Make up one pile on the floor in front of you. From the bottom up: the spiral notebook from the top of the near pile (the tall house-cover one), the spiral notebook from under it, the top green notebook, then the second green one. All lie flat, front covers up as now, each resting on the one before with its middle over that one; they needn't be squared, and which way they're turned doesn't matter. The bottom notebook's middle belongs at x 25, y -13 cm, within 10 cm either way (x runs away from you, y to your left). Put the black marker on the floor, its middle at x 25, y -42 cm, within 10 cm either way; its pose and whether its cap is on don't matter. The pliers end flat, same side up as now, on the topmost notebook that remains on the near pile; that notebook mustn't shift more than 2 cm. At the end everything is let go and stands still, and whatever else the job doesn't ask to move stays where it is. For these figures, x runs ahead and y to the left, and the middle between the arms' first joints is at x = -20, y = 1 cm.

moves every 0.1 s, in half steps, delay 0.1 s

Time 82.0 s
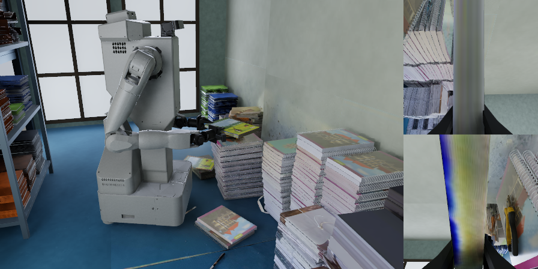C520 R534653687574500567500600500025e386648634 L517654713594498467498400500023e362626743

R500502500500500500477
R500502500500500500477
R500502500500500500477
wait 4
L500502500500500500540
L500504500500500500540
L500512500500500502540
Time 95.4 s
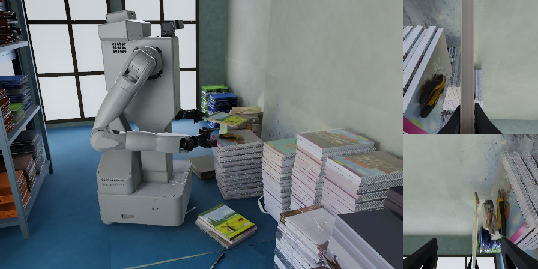C520 R520655672573501568500600500065e373641619 L512659770598504482504400498012e363627736

L513454382496508484490
L511460388497508486490
L513462388495506486490e490492501
Re501500490 L513462380495506484490e492492517
Re501500488 L511460380496510484490
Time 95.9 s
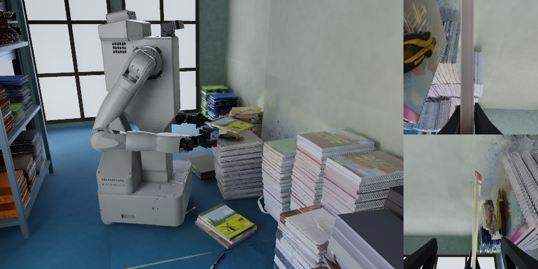C520 R520655671574500568500600500065e373641619 L516658738597504475504400499012e361625732

L513462388497508486490
L517460406495504486490e510510519
L518456414493504485490e514514537
L511458443496504482490
L509466469498502484490
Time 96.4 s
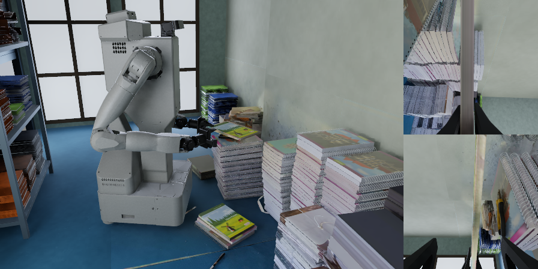C520 R520655671574501568500600499065e374641618 L518657711594504467504400499012e362626736

L507468491495498486490e506506526
L506464497493498487490e505504528
L504462498495502484490
L504462502496500484490
L504462502495498484490
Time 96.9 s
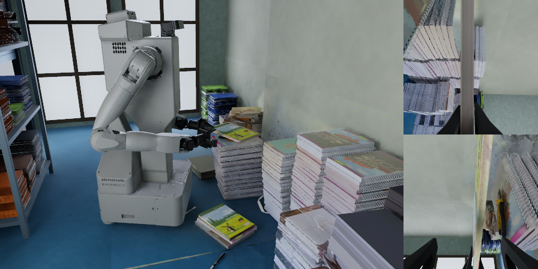C520 R520655671574501568500600500065e374641618 L519658709594504466504400498012e363627741

L504460502495498484490
L502470502497498490490
L502482502
L500490500
L500496500
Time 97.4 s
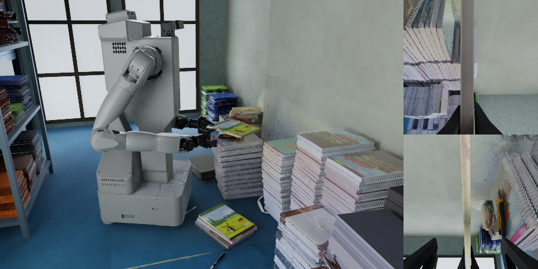C520 R520655671574501568500600500065e374641618 L519654710594498467498400500012e363627741

hold
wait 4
R507498505
R515498513500498500500
R533494527500496498500
R546494536500494498500
